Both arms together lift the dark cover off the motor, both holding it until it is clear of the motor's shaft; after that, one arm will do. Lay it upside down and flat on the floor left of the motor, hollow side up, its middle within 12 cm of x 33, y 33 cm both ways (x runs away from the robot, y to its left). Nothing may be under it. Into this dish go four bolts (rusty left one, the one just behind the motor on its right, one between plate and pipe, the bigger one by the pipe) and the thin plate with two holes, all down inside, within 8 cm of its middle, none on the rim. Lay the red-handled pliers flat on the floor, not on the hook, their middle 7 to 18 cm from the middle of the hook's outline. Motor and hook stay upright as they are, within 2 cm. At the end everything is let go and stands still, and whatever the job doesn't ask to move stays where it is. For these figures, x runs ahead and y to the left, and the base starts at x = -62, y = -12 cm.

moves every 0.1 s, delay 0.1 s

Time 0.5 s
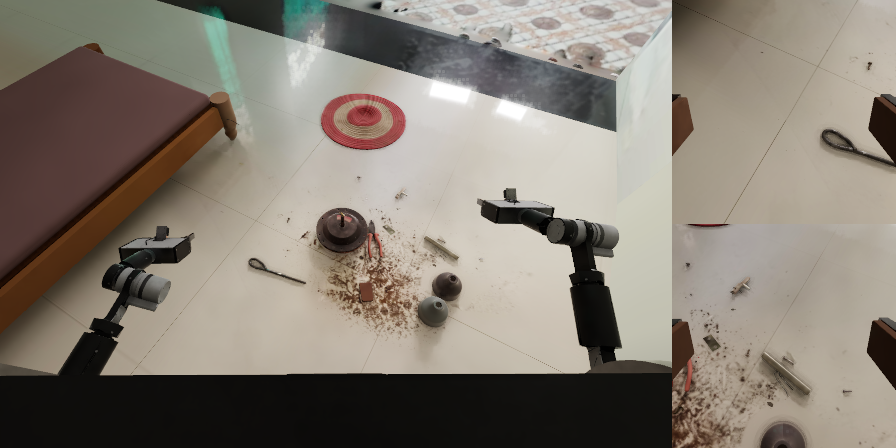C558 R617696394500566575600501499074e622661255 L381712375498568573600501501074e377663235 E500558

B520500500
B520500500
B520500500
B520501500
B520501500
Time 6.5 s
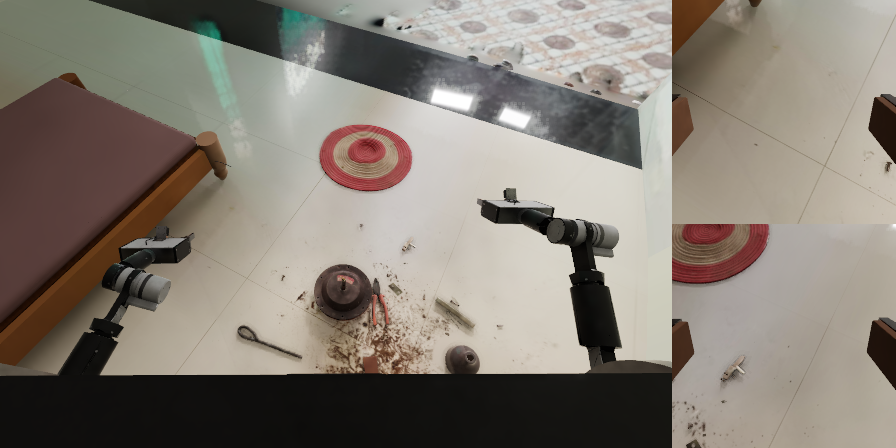C558 R616695392500566575600501500074e621660252 L380711372498568573600501502074e377662232 E500558

B520501500
B520501500
B520501500
B516501499
B511501499
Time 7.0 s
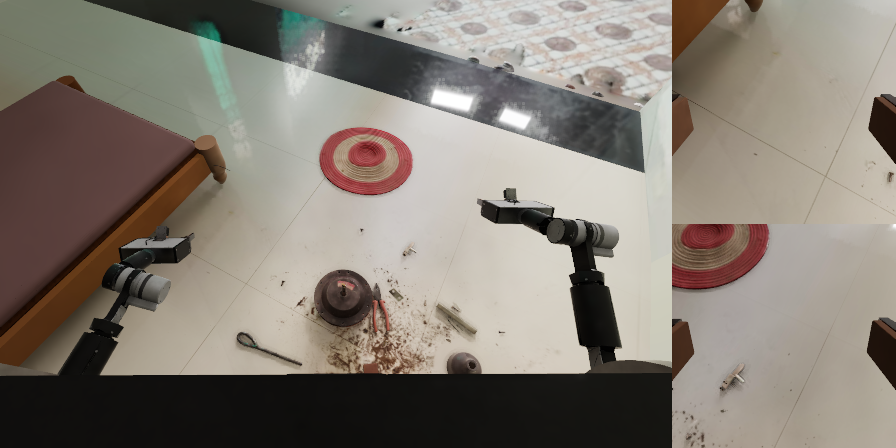C558 R618692395499566575600501500074e624656255 L382708375498568573600501502074e379659233 E500558

B506501500
hold
hold
R493501497498499502460 L508500499498501498460
R486502493496498504460 L515499497497501496460
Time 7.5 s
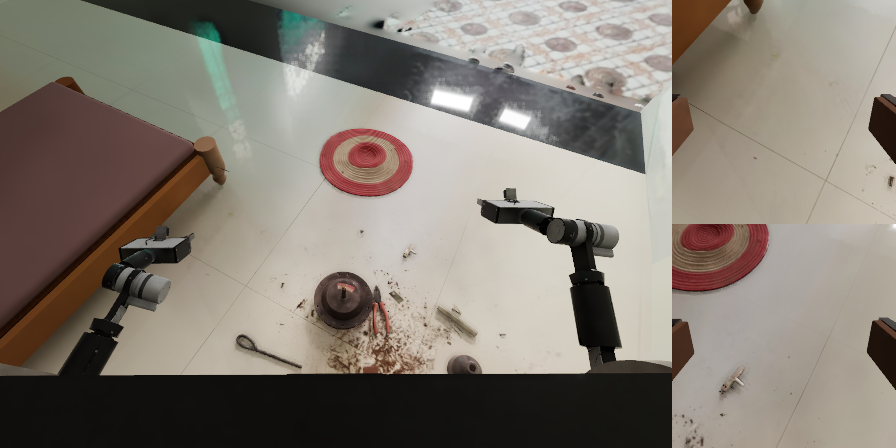C557 R616694392499567574600502500052e621659254 L383711374500569572600500501052e377661235 E500558

R471502487493497509478 L530496495494503492477
R459502481489496513491 L545495492490504488491
R449502477486494516500 L555491491488505485500
R442503474485493518500 L563490489486506483500
R441503473485494518500 L564490490486506483500
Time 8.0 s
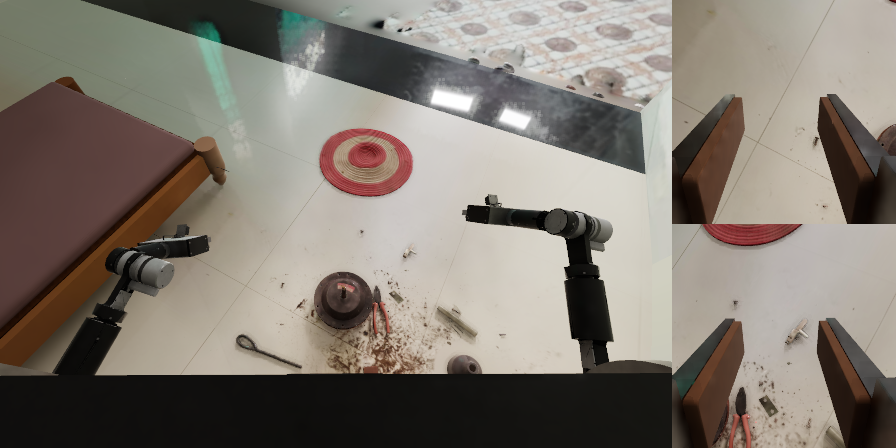C557 R592696380473579556596529506031e616658257 L408708368523580555597475495031e378661243 E500558

R440502473484494518500 L564490491487505483500
R440502473484493518500 L565490490487505483500
R440502473485494519500 L565490489486506482500
R439503472484494519500 L565490489485506482500
R440503472483493518500 L565490489486506483500
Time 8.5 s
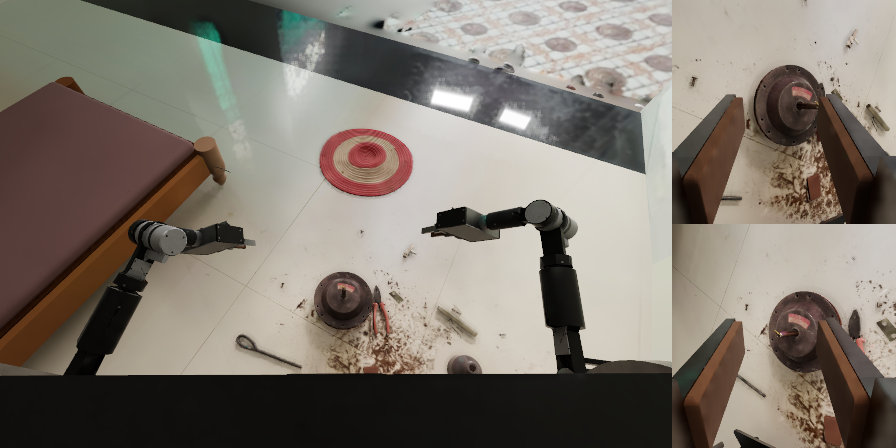C557 R558698364439576525578562502031e605657262 L445703361555578528582443497030e387659257 E500558

R450502477487494515500 L562490490487505484500
R458501481489496513500 L558491490487505484500
R473501488493497509500 L543493493490504488500
R486500495497498504500 L530495495493503492500
R494500497 L517497497497501496500e495498508
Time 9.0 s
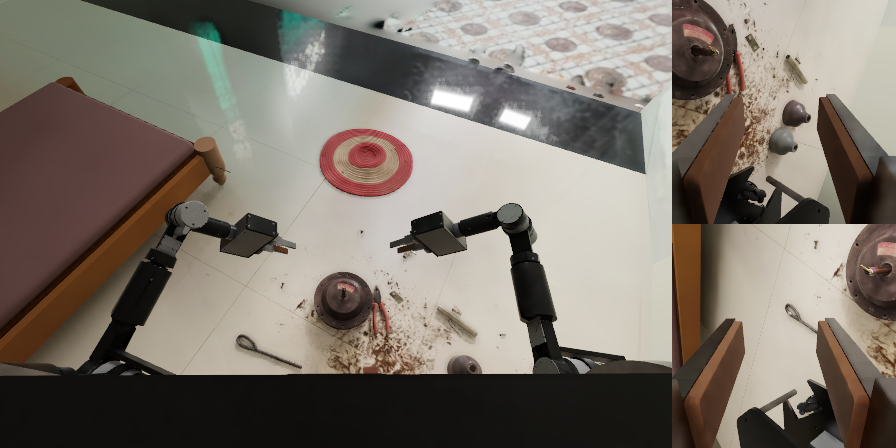C557 R539699355424564507564577496030e598655266 L472699356575565507565424505030e395656266 E500558

L505499500e488500504
hold
hold
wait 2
R500508500e500507500 L500507500e499507501
R500515500e500514500 L500514500e499514501
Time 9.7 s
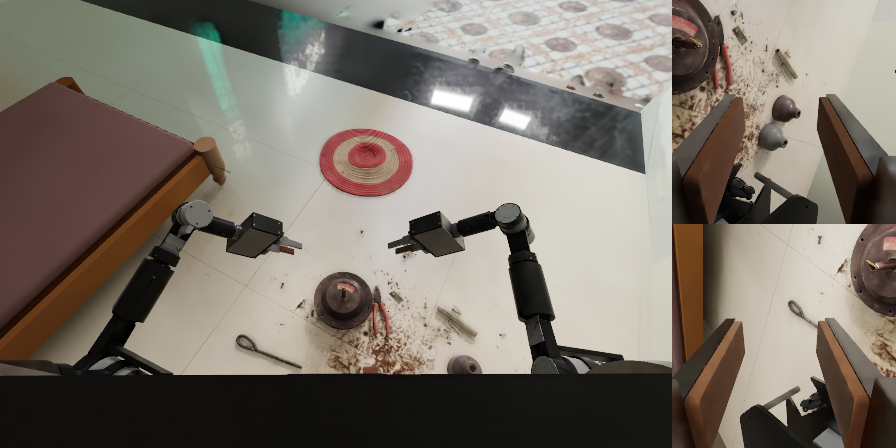C557 R539699355424564507564577495030e597657266 L473700355576565507565424505030e394658268 E500558

R500518500e500518500 L500518500e500517501
R500518500e500518500 L500518500e501518501
R500518500e500518500 L500518500e500518501
R500518500e500518500 L500518500e500517501
R500517500e500518500 L500518500e500517501
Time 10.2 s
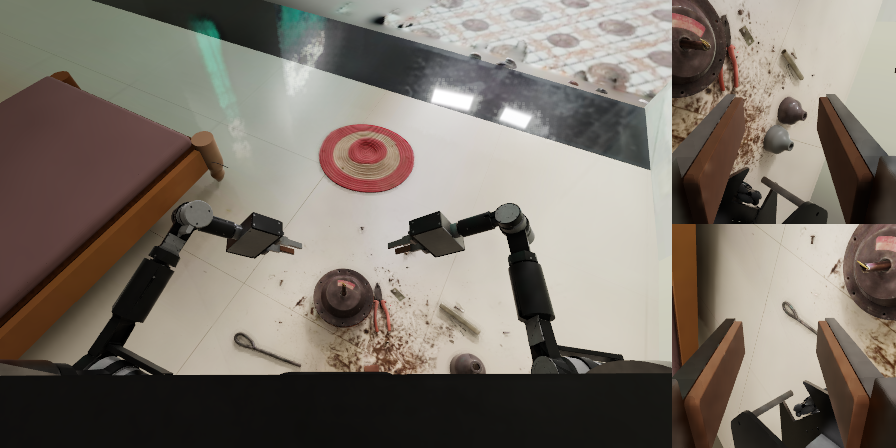C558 R540701356424564506564577496030e599658268 L474701356576565507565424506030e396659268 E500558

R500517500e500518500 L500518500e500518501
R500518500e500518500 L500518500e501518501
R500518500e500518500 L500518500e500517501
R500518500e500518500 L500517500e500517501
R500518500e500518500 L500517500e500518501
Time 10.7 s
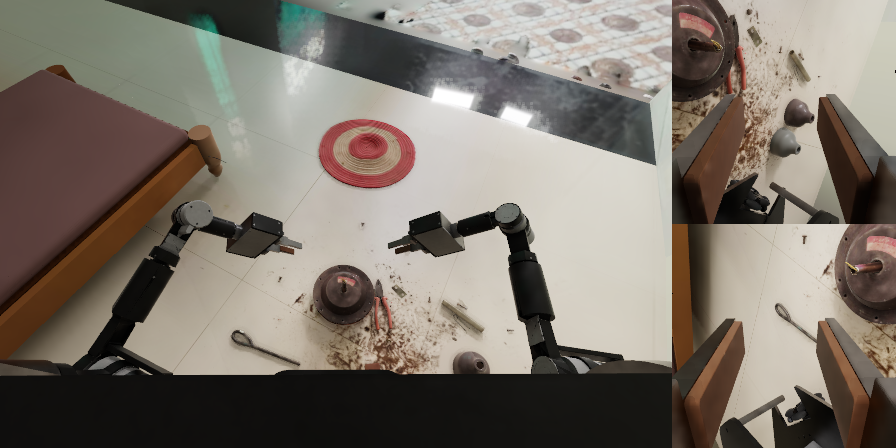C558 R537701354424564507564577496030e596657265 L471701354576565507565424506030e392658267 E500558

R500518500e500518500 L500518500e500518501
R500518500e500518500 L500518500e501518501
R500518500e500518500 L500518500e501517501
R500518500e500518500 L500518500e500517501
R500517500e500518500 L500518500e500517501
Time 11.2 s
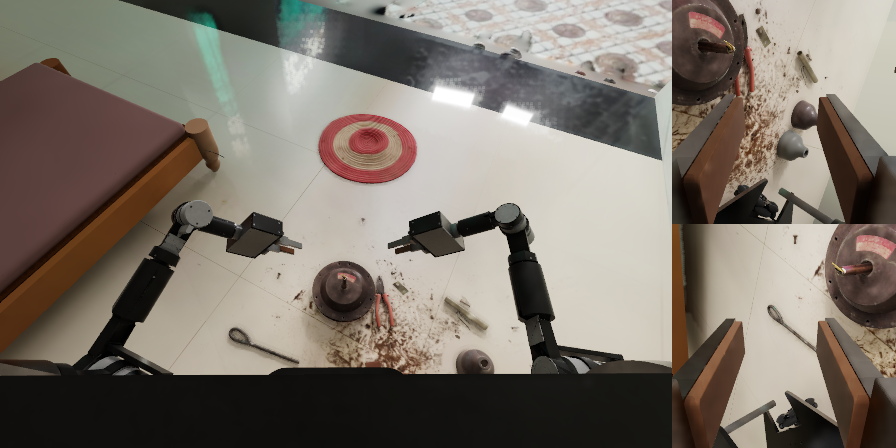C557 R539701353424564507564577495030e597658264 L474701353576565507565424505030e394659266 E500558

R500517500e500518500 L500518500e500518501
R500518500e500518500 L500518500e500518501
R500518500e500518500 L500518500e500518501
R500518500e500518500 L500518500e500517501
R500518500e500518500 L500518500e500517501
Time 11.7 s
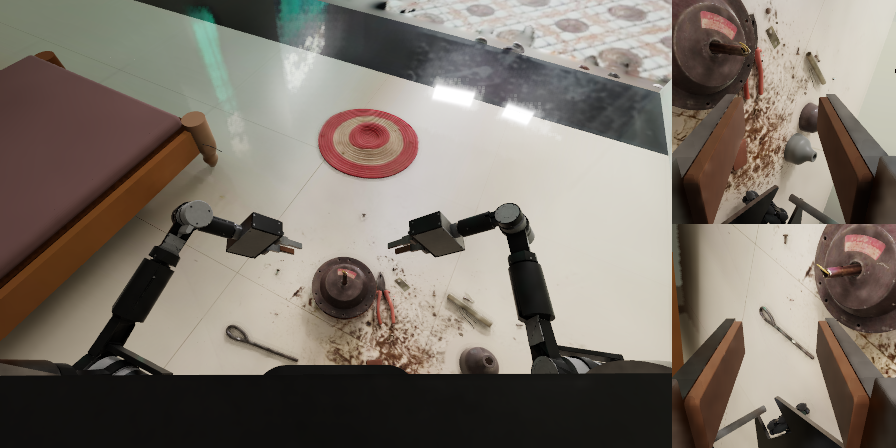C558 R539699355424564507564577495030e598655266 L474699355576565507565424505030e395656268 E500558

R500518500e500518500 L500518500e500518501
R500518500e500518500 L500518500e501518501
R500518500e500518500 L500518500e501517501
R500518500e500518500 L500517500e500517501
R500517500e500518500 L500518500e500518501
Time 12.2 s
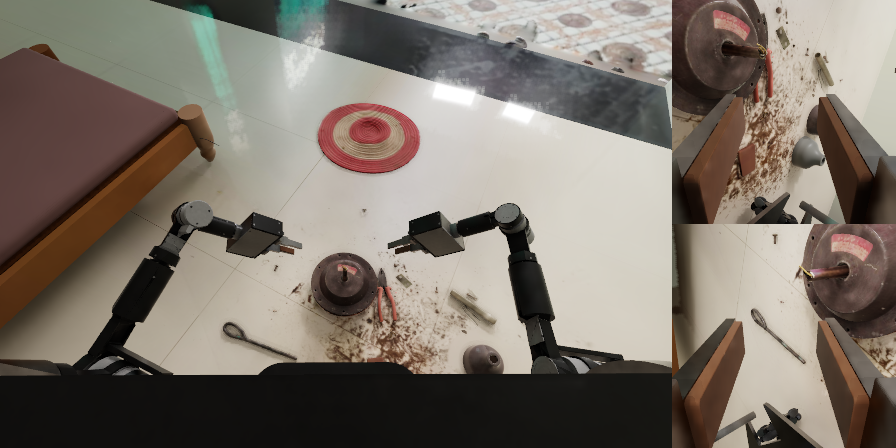C557 R539699358423564506564577496030e599656270 L474699358576565508565424506030e396656269 E500558

R500517500e500518500 L500518500e500518501
R500518500e500518500 L500518500e500518501
R500518500e500518500 L500518500e500517501
R500518500e500518500 L500518500e501517501
R500518500e500518500 L500518500e501517501
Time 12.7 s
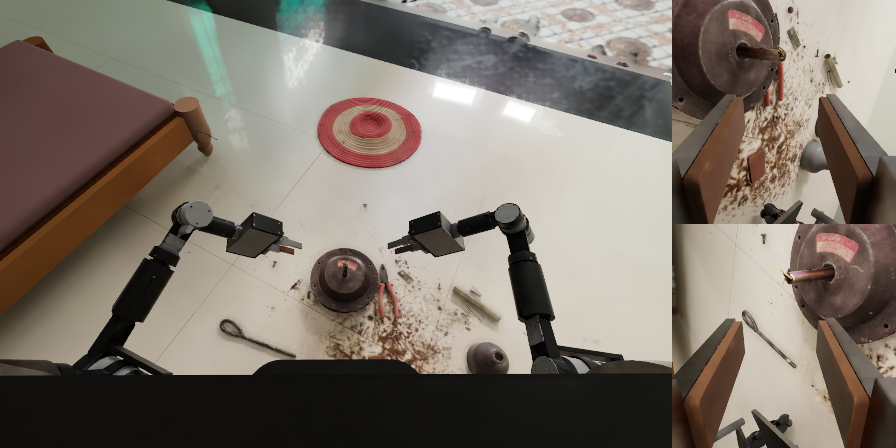C558 R538698357423564506564577496030e598655268 L473699357576565508565424506030e394656269 E500558

R500518500e500518500 L500518500e500518501
R500518500e500518500 L500518500e500518501
R500518500e500518500 L500518500e500518501
R500517500e500518500 L500517500e500517501
R500517500e500518500 L500517500e501517501
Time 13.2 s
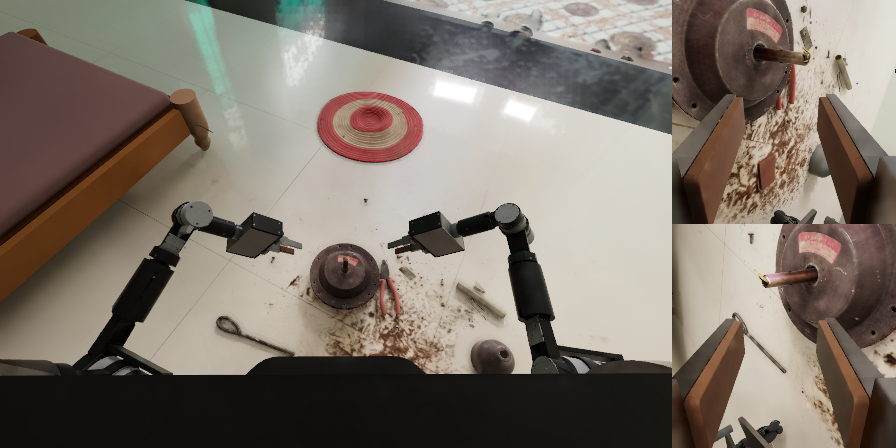C557 R539700354424564507564577495030e598656266 L474700355576565507565424505030e394657268 E500558

R500518500e500518500 L500518500e501518501
R500518500e500518500 L500518500e500518501
R500518500e500518500 L500518500e500518501
R500518500e500518500 L500518500e500517501
R500518500e500518500 L500518500e500517501
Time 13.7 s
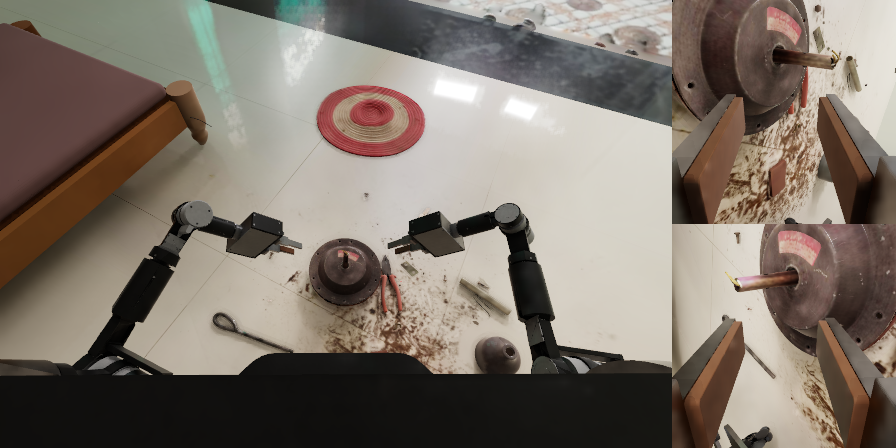C558 R538699355423564505564577497030e598656268 L472699354576565509565424507030e395656265 E500558

R500518500e500518500 L500518500e501518501
R500518500e500518500 L500518500e501518501
R500518500e500518500 L500518500e500517501
R500518500e500518500 L500518500e500517501
R500518500e500518500 L500518500e500518501
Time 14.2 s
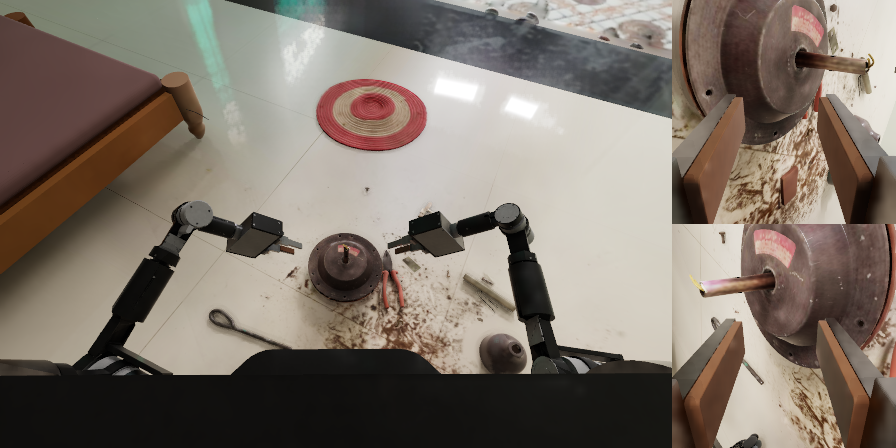C557 R539698357423564506564577496030e598655268 L474698357576565508565424506030e395656269 E500558

R500518500e499518500 L500518500e500518501
R500517500e499518500 L500518500e501517501
R500517500e500518500 L500518500e501517501
R500518500e500518500 L500518500e500517501
R500518500e500518500 L500518500e500518501
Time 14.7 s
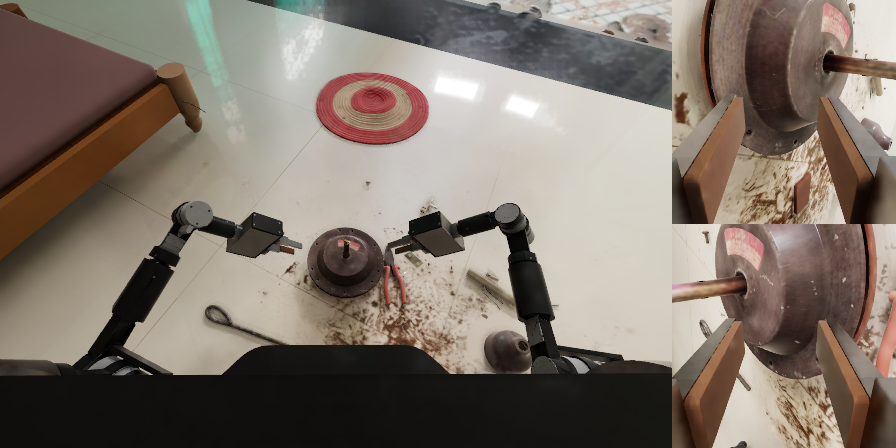C557 R540699355423564506564577496030e599655267 L475699355576565507565424506030e396656267 E500558

R500518500e500518500 L500518500e500518501
R500518500e500518500 L500518500e500518501
R500512500e500512500 L500512500e501511501
R500506500e500506500 L500506500e501505501
R500503500e500503500 L500503500e500503501
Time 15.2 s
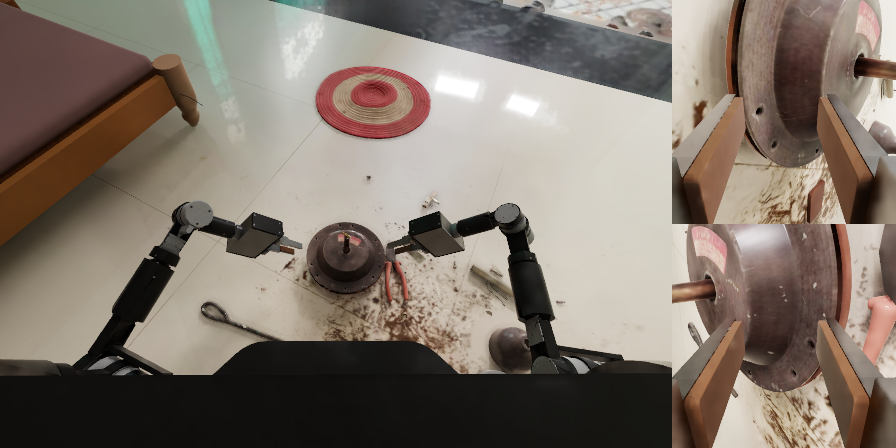C557 R538694354424564507564577495030e597650265 L473694355576565507565424505030e393651267 E500558

R500503500e500504500 L500503500e500504501
R500503500e500505500 L500503500e500505501
R500503500e499506500 L500503500e500506501
R500503500e499505500 L500504500e500505501
R500503500e500504500 L500503500e501504501
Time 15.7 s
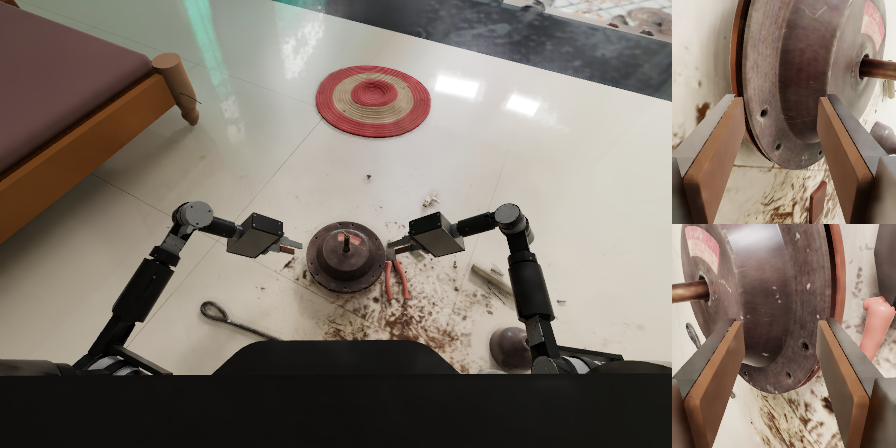C557 R538694354424564507564577495030e597650265 L473694355576565507565424505030e393651267 E500558

R500503500e500505500 L500503499e501505501
R500503500e500506500 L500503500e500506501
R500504500e500505500 L500504500e500504501
R500503500e499504500 L500503500e500503501
R500503500e499505500 L500503500e500504501
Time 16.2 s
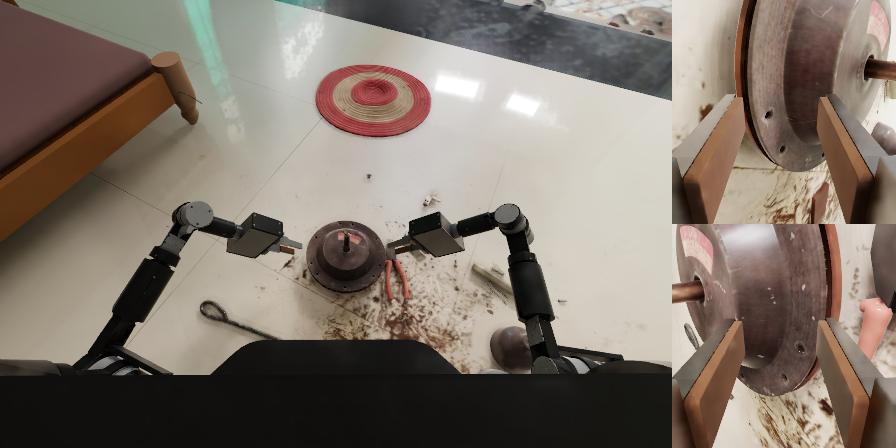C557 R540698358424564507564577495030e598654268 L475698359576565507565424505030e395655272 E500558

R499503500e500506500 L500503500e500505501
R499503500e500504500 L500504500e501504501
R500503500e500504500 L500503500e501503501
R500503500e500504500 L500503500e500504501
Re499504500 L500502500e500504501
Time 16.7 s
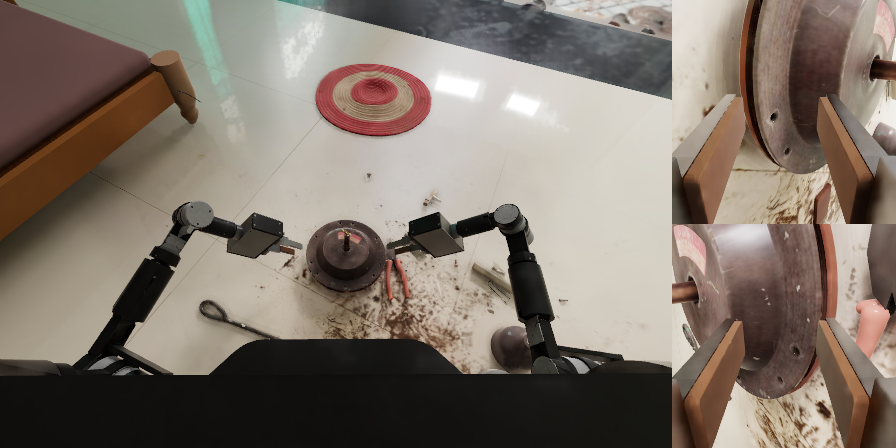C557 R540698358424564507564577495030e598654268 L475698359576565506565424505030e395655272 E500558

Re499504500 Le500504501
Re500504500 Le500504501
Re500504500 Le500504501
Re499504500 Le500504501
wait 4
R500502501 L501502500499500499500
R499504502 L502504501
R497505503 L503505502
R496506503 L505506502
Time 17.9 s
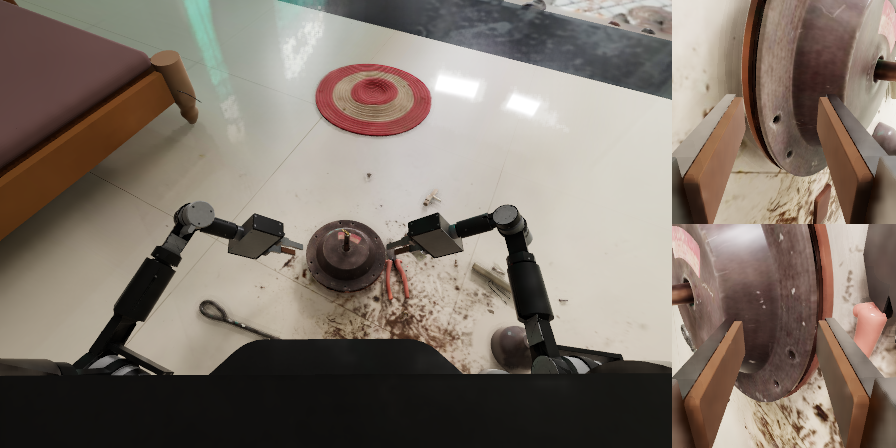C557 R539700358424564507564577495030e598654269 L476700359576564506564423506030e394655273 E500558

R498504502 L503504501e493499505
R498504502 L503505502e491499506
R497506503499501500500 L504507502
R498504502 L503504501
R498504502 L503504502
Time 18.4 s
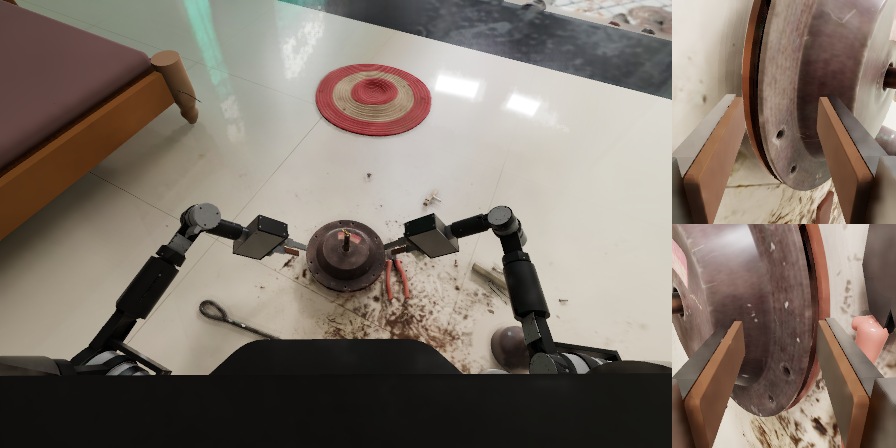C557 R538702359424564507564577494030e597653270 L477702360576564506564423506030e393654274 E500558

R497507503 L505506502
R498504502 L503504501
R498504502 L503504502e494498506
R497506503 L505507503e495498508
R498504502 L502505501
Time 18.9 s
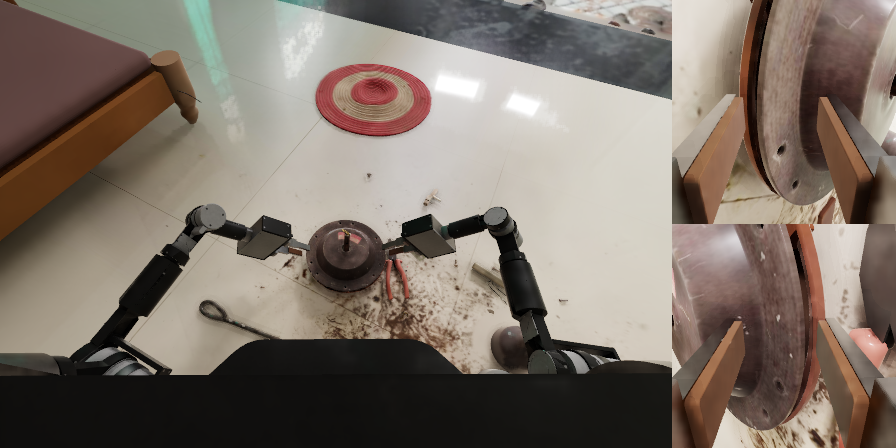C557 R537705361424564507564577494030e597653271 L480705361576564506564423506030e393653276 E500558

R498503502 L503503500
R497504502 L505504501
R497503501 L504503501
R496501501 L503501501e496499505
R496500501 L503500500e495499505
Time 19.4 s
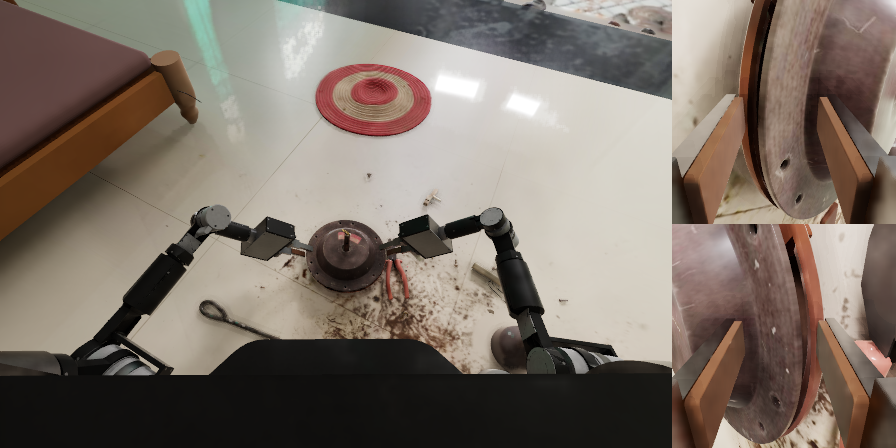C557 R535706361424564507564577494030e596652272 L482706361576564506564423506030e394653277 E500558

R497499500 L503500500
R498498500 L503499500
R498498500 L502498500
R497498500 L502497500
R497497500 L503497500
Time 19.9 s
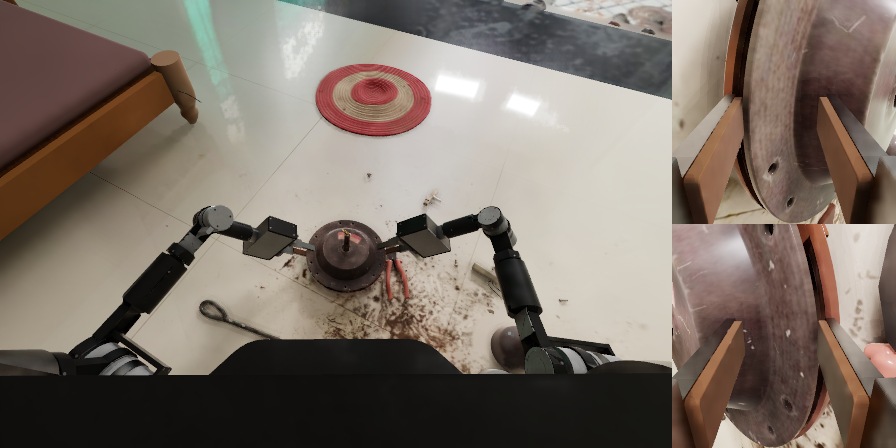C557 R534706361424564507564577494030e595652272 L483706361576565506564424505030e393653278 E500558

R497497500 L503498500e496499505
R497497500 L503497500e495499505
R497498500 L502498500
R498499500 L502499500
hold
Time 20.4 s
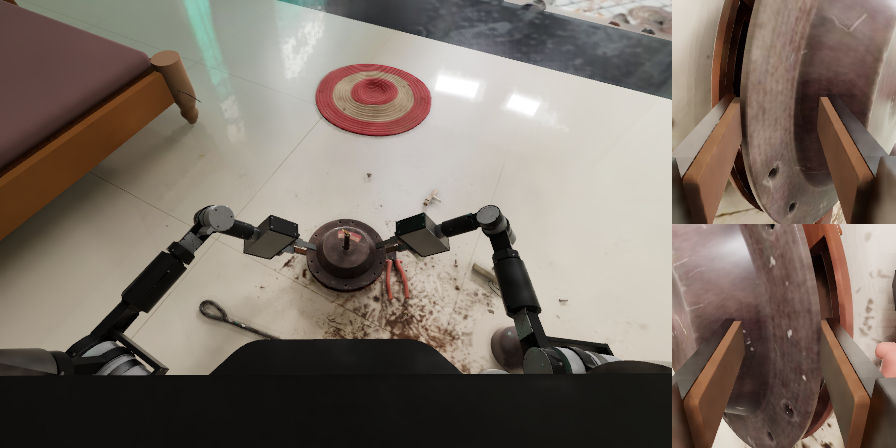C557 R533704361424564507564577494031e595652272 L484705361576565506564424505031e392652279 E500558

hold
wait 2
R499497500500500505500 L501497501500501496500
R499495500501500509500 L502494501500501492500
R500493500501500513500 L501492501501500487500
R500490500501500517500 L501490500502499482500
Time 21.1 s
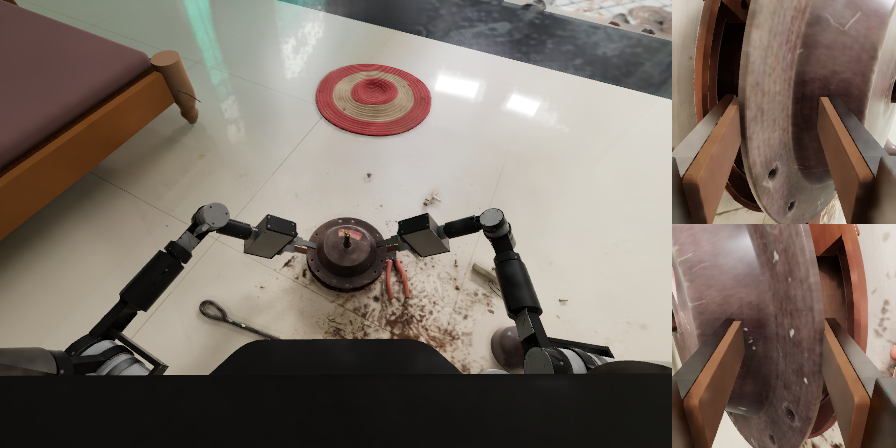C557 R532702361416554508553584495031e595652272 L485702361584554505554416503031e391652279 E500558

R500489500502500518500 L500490500501499482500
R500488500502500519500 L500489500501500482500
R499490501501500516500 L501490501501500484500
R498491501501501513500 L502490501501499486500
R498492501501501511500 L502492501501499490500
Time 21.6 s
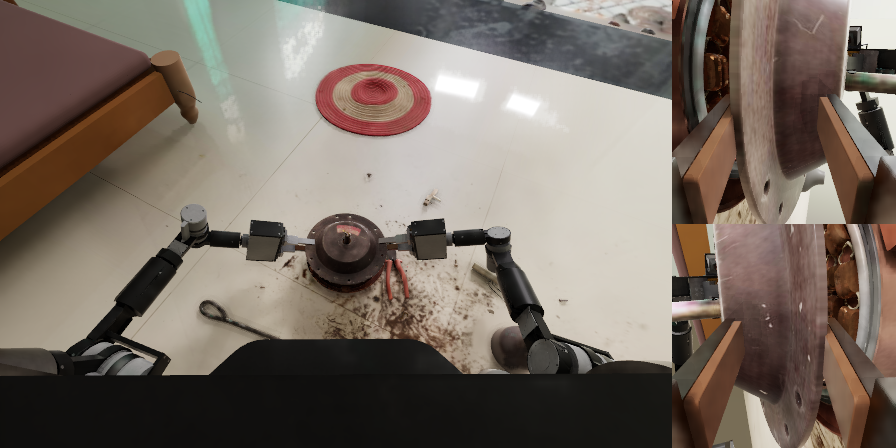C557 R532696361403524509524597498031e597651275 L485695361597524507524403502030e392653277 E500558

R497494501500500508500 L503495501500500493500
R498495501500500505500 L503496501500500495500
R499497501500500503500 L502497501500500496500
R499499501500500502495 L501499500500500498495
R500500500500500500495 L500500500500500500495
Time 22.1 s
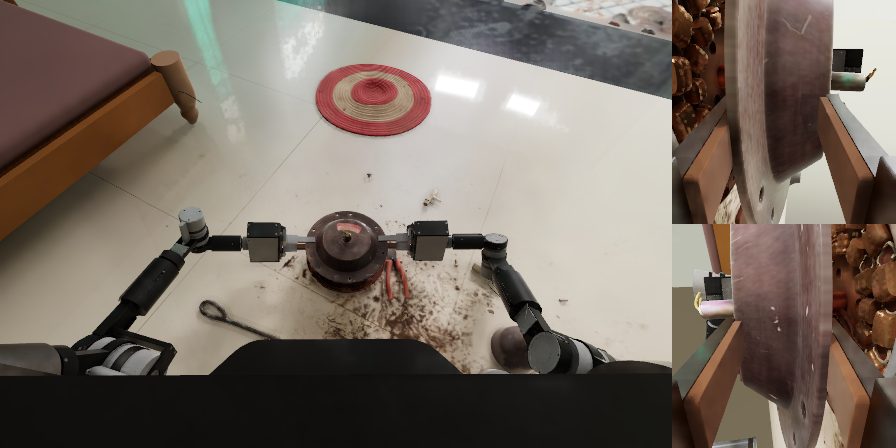C557 R531694361401515509515599498028e597650277 L486693361598516507516401501028e394652279 E500558

R500500500500500500491 L500500500500500500491
R500500500500500500491 L500500501500500500491
R500500501500500500491 L500500500500500500491
R500500500500500500491 L500500500500500500491
R500500500500500500492 L500501500500500500493
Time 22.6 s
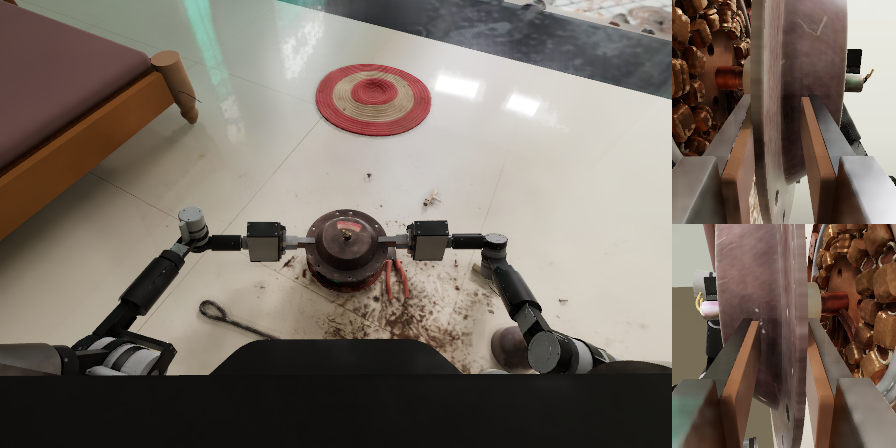C557 R531693361402515509515599498015e598650277 L486693361599516507516401501014e394652279 E500558

R500501500500500500494 L500501500500500500494
R500501500500500500495 L500500500500500500495
R500500500500500500495 L500500500500500500495
R500500500500500500495 L500501500500500500495
R500501500500500500495 L500501500500500500495
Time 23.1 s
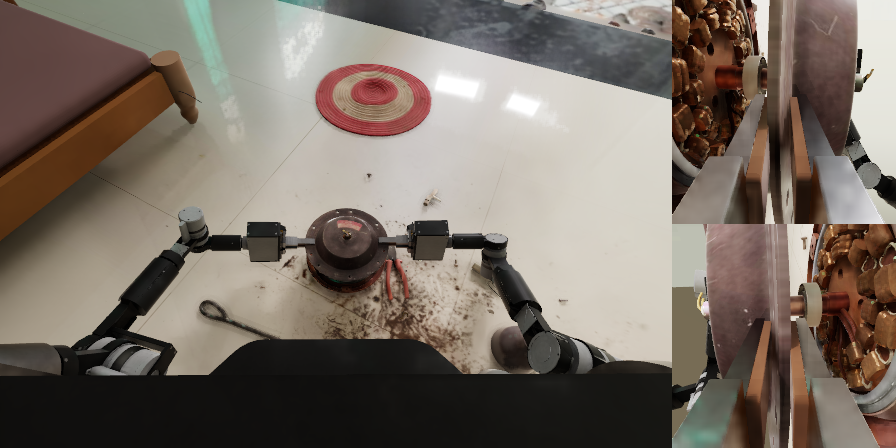C557 R531693361402515509515599498006e598650277 L486693361599516507516401501007e394652279 E500558

R500501500500500500495 L500501500500500500506
R500501500500500500506
hold
hold
hold
R500497500 L500497500
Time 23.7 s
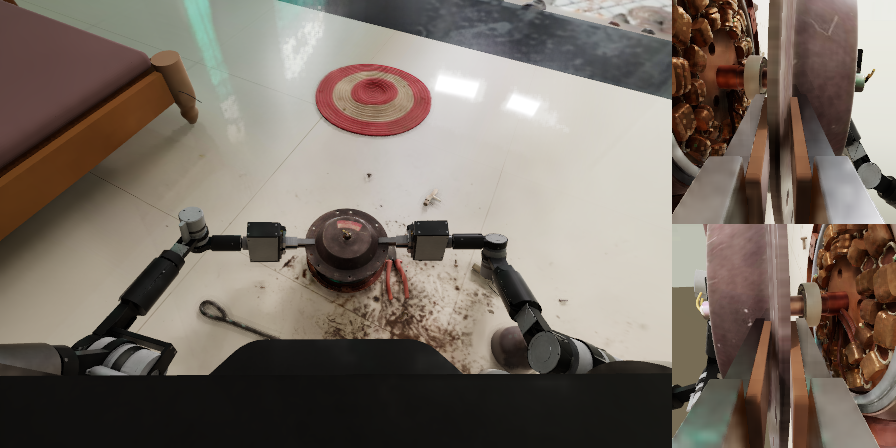C557 R531694361402515509515599498006e597650277 L486693361599516507516401501007e394652279 E500558

R500494500500500501500 L500494500500500499500
R500489500500500503500 L500489500500500497500
R500484500501500504500 L499484500500500496500
R501480500501500504500 L499480500500500496500
R501477500500500505500 L499477500500499495500
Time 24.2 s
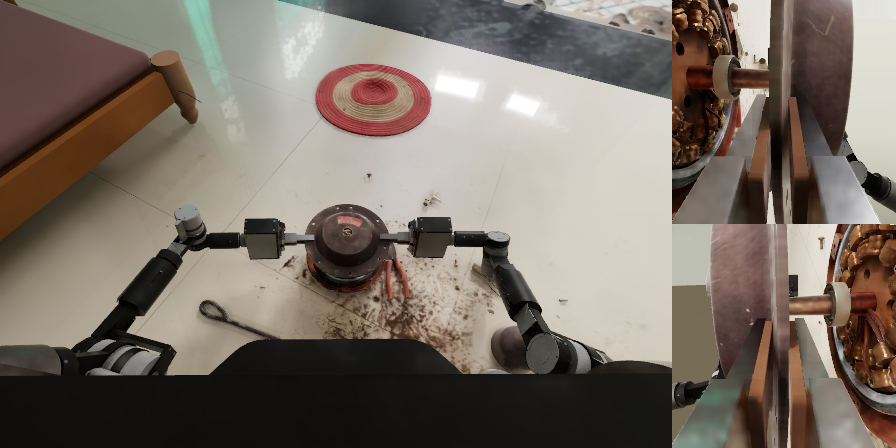C557 R531687361401510509510599499005e596650276 L486687361599511507511401501006e393652278 E500558

R501476500500500505500 L498476500500499495500
R501476500500500505500 L499477500500500495506e494502497
R500479501500501504506 L499480500500500496500e493501499
R500481501500501503500 L499482500500500497500
R501487500501500503500 L499488500500500497506
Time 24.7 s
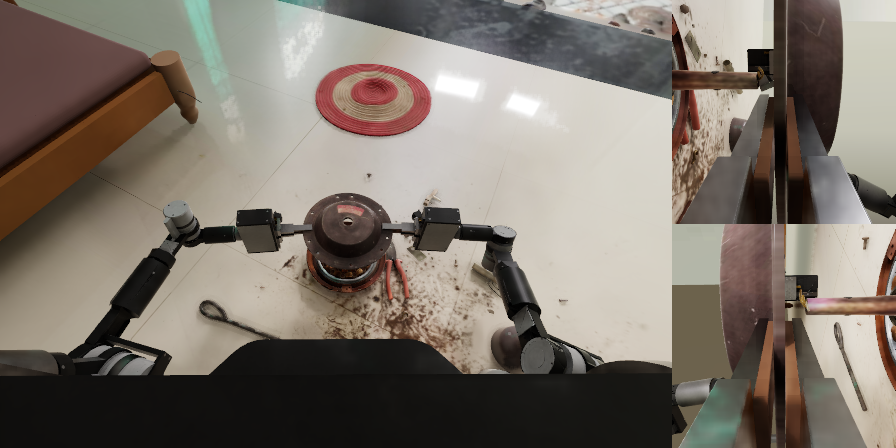C557 R531674361400502509502600500003e594651275 L486674361600502508502400500004e392653275 E500558

R501493500 L499493500
R500497500500500501506 L500497500
hold
hold
hold
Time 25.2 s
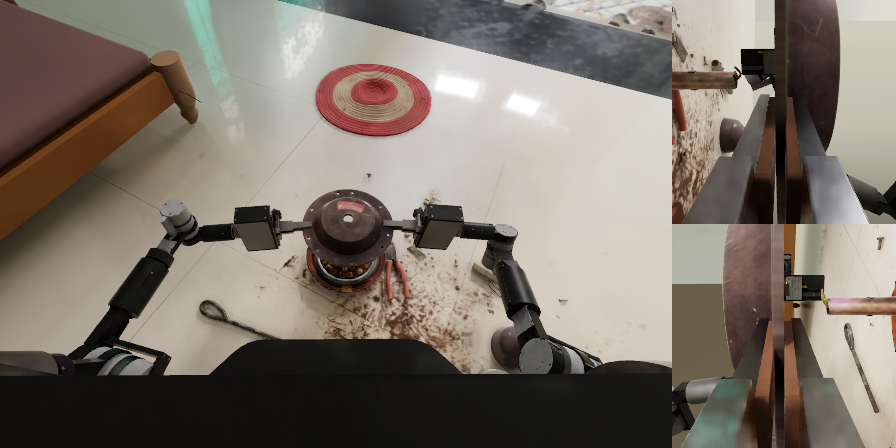C557 R531671361400499509499600500003e593651274 L486671361600500507500400500003e392654275 E500558

hold
R500501500500500500490 L499501500500500500490
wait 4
R500500500500500500540
R500500500500500500540
R500501500500500500524
hold
hold
hold
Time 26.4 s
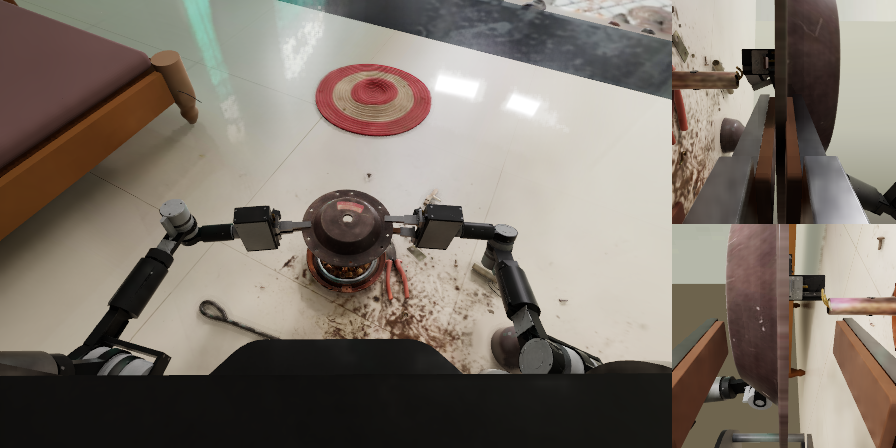C557 R531671361400499509499600500045e593651274 L485671361600500508500400500003e391654275 E500558

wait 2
R504500500 L496501500
R508500500 L492501499499499500498
R515501499 L483502498495497499497
R521501498 L475502497491497499498
R521501498 L468503496486496499498
R519502499500499498500 L464504496483495498498
